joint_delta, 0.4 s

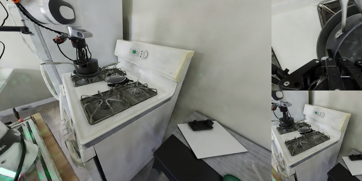R joints 0 -8 28 -137 8 133 52, 428 241 147, 2 6 -100, 49 87 6, 7. Camera 151 -411 353, 68 51 -53, 62 -78 5

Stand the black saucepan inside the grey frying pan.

R501525506497488538529493
